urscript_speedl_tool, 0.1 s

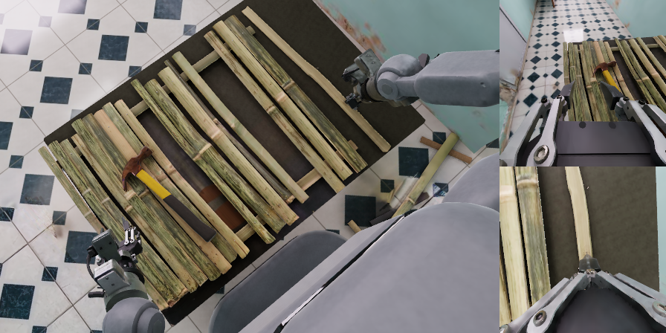R 277 1136 477, -17 96 21, 77 0 64, 0. L -310 975 107, -38 65 66, 87 0 50, 50. Camera 1157, 0 97 24, 100 0 0

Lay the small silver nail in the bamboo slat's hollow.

speedl(in_tool([0.000, 0.000, 0.000, 0.00, 0.00, 0.00]), a=5) # right
rq_move(255) # right
speedl(in_tool([0.000, 0.000, 0.000, 0.00, 0.00, 0.00]), a=5) # left
rq_move(109) # left
